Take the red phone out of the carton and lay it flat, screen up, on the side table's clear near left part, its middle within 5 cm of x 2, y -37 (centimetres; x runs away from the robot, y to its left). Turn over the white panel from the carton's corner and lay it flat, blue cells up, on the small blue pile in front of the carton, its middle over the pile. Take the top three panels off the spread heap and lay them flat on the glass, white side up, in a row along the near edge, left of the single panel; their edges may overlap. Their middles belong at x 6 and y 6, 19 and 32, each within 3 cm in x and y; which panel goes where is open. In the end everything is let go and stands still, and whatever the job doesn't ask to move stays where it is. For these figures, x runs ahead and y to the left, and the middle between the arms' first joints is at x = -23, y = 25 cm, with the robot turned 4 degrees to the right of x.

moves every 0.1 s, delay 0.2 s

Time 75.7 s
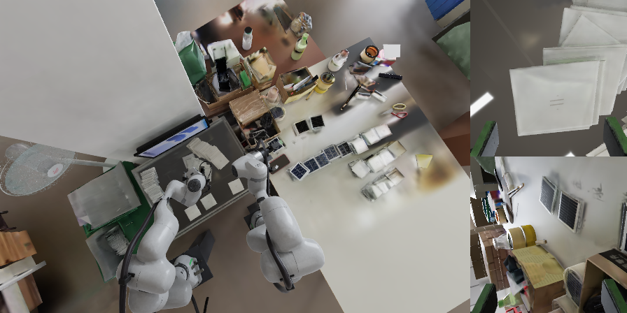C582 R568774309575545549462589475091e554677185 L448831263496599516503484599091e419697164

hold
L499497499
L499498499
L499498498
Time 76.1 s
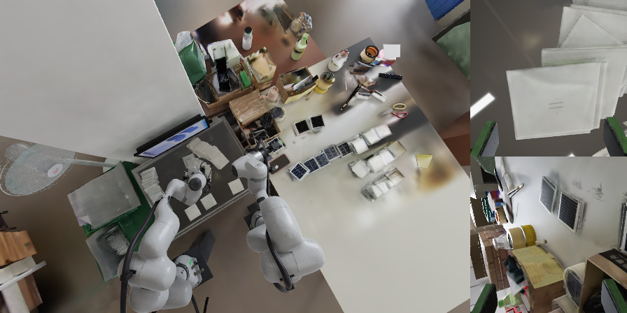C582 R568774309575545549462589475091e554677185 L448832263495599516502484599091e419698166

L499498498
L499498498
L499498498
L499498498
L499498498
L497511499500500498500
L495522500500500497500
L495530501500499496500
L498528503501500495500
L502527504501500495500
L503525505502501496500
L504518506502501497500
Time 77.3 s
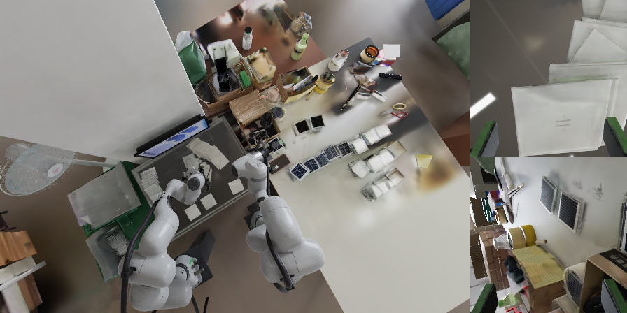C582 R568774309575545549462589475091e554677185 L446838262496599514501486599091e418700167

L504513508502501497500
L505510509502501497500
L505507512503501497500
L505507514503501497500
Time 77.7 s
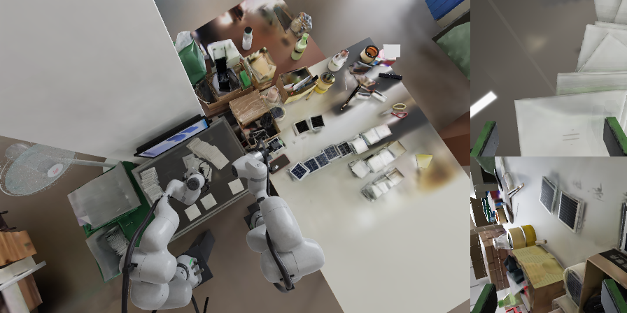C582 R568774309575545549462589475091e554677185 L445841262496599513501487599091e418702169

L505507516502501497500
L505507516502501497500
L505508515502501497500
L505508513501501498500
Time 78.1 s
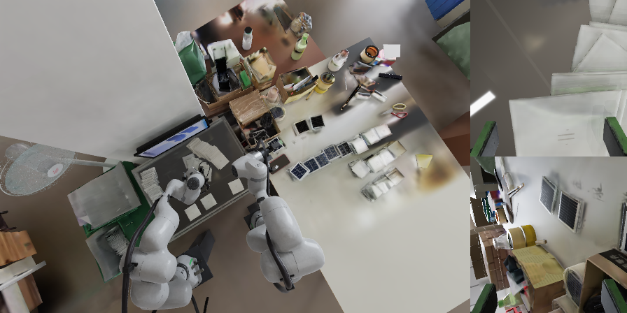C582 R568774309575545549462589475091e554677185 L445840263497599514500486599091e418702170

L505508512501502498500
L504509511
L504510510
L503512509
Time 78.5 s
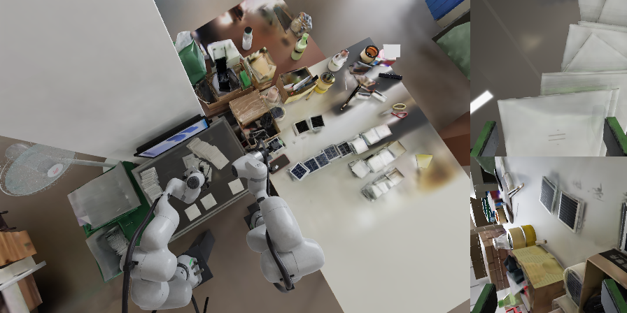C582 R568774309575545549462589475091e554677185 L445841265497599515500485599091e418703170

L503513509
L503513509
L503511508
L504509508501502498500
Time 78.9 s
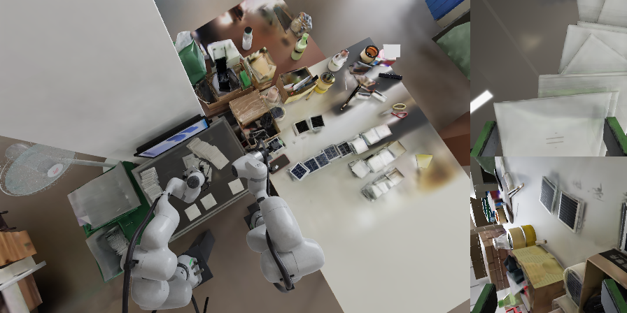C582 R568774309575545549462589475091e554677185 L445842265497599515500485599091e418704171

L504508508501502498500
L504507508501502498500
L504507508501502498500
L504507507
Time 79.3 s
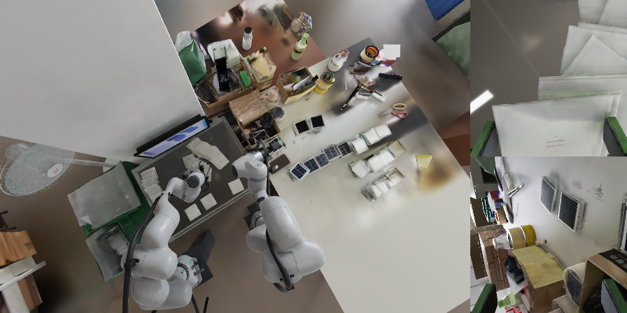C582 R568774309575545549462589475091e554677185 L445842266497599514500486599091e418705172

L503506505
L502504504
L501501502
hold
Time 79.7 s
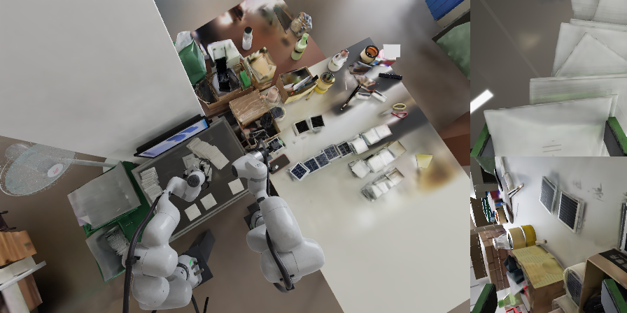C582 R568774309575545549462589475091e554677185 L446844267499599515502485599091e418706173

hold
hold
hold
hold
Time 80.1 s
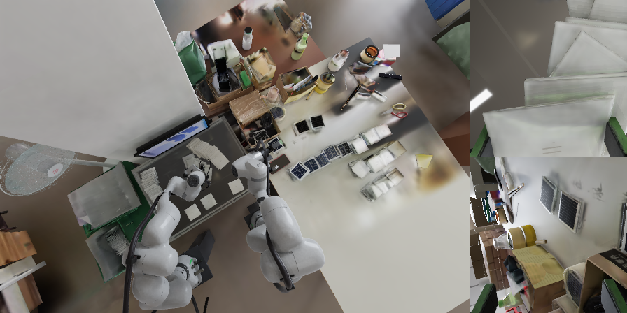C582 R568774309575545549462589475091e554677185 L446844268499599515502485599091e417706173

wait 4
L500499498
L500498498
L500498498
L500498498
L500498498
L500498498
L500498498
L500498498
L500498498
L500498498
L500499498
hold
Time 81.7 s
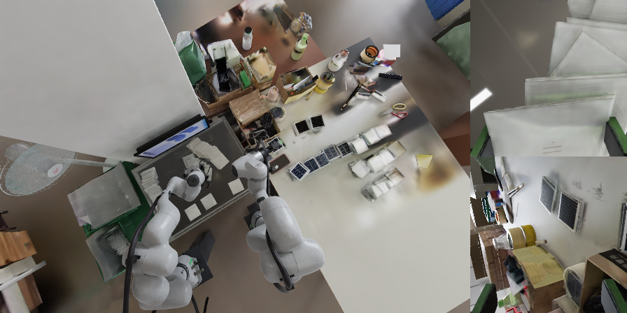C582 R568774309575545549462589475091e554677185 L446844268499599515501485599091e417706173

hold
hold
hold
hold
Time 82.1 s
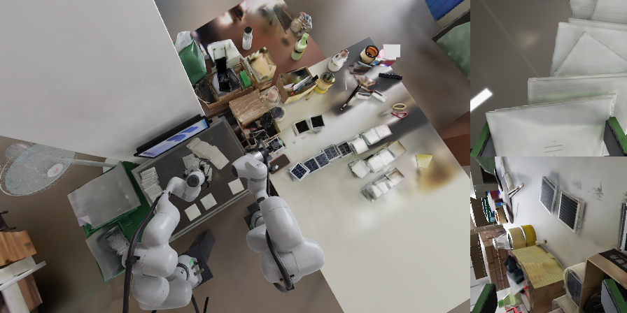C582 R568774309575545549462589475091e554677185 L446844267499599515501485599091e417706173

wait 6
L500501501500500500492
L500501501500500500492
L500501501500500500494
L500501501500500500494
L500501501500500500494
hold
hold
hold
hold
hold
L500495500
L500489499
L500489499
L500490499
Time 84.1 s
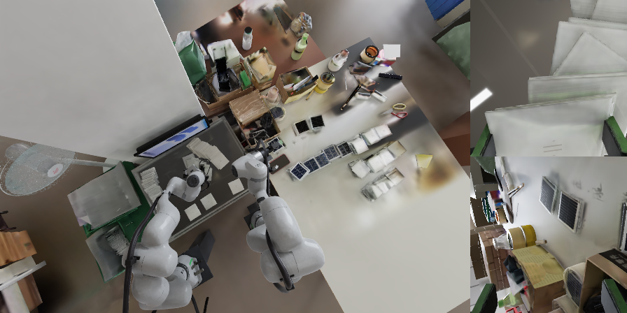C582 R568774309575545549462589475091e554677185 L446844267499599515501485599089e417706173

L499492498
L499494497
L499494496
L499495496
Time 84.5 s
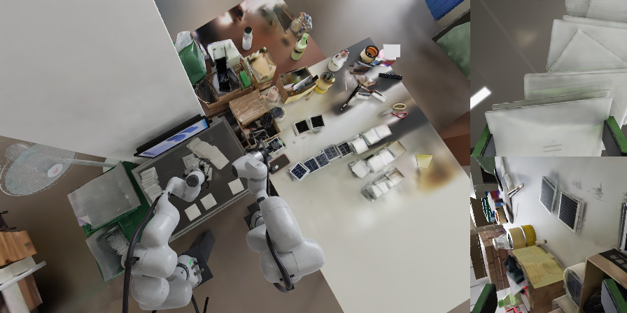C582 R568774309575545549462589475091e554677185 L447842268500599516501484599089e417705172

L499495496
L498496496
L498498496
L498499497
L499500498
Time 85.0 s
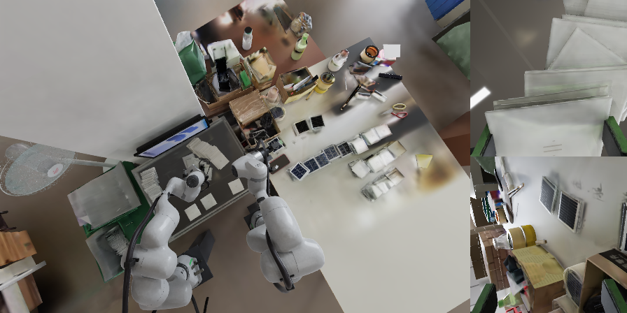C582 R568774309575545549462589475091e554677185 L446841267500599516501484599089e417704172

hold
hold
hold
hold
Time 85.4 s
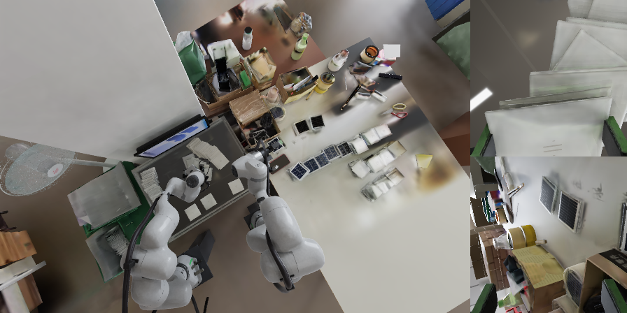C582 R568774309575545549462589475091e554677185 L446841267499599515501485599089e417704171

L504492496500501500490
L508484491500502500490
L515484484499509500490
L520487479498516499490
L523493475497521499490
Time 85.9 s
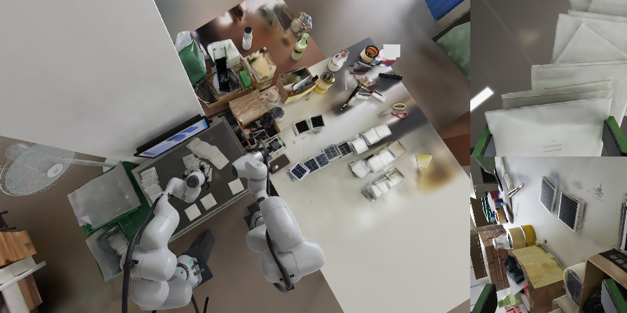C582 R568774309575545549462589475091e554677185 L449839265500599515504485599089e417703170

L523498474496523498490
L524501475496525498490
L524501476496525498490
L525500477496525498490
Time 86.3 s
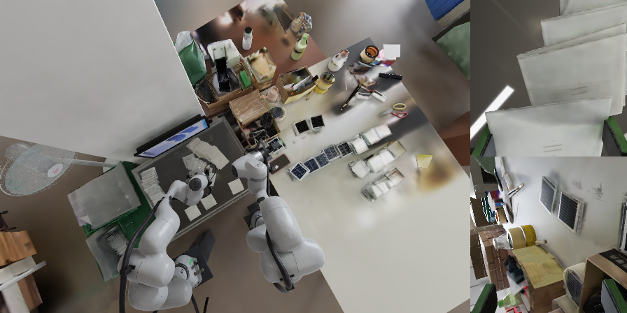C582 R568774309575545549462589475091e554677185 L457837258505599510527489596089e416700167

L525500478497525498490
L525500479497525498490
L525500479497525498490
L526501480496525498490
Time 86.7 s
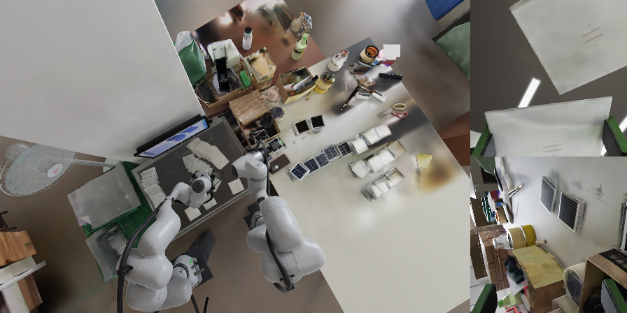C582 R568774309575545549462589475091e554677185 L465837250508600504551492585089e415700167

L526501480496525498490
L527503481496525497490
L527504483497523497490
L520505490498517497490
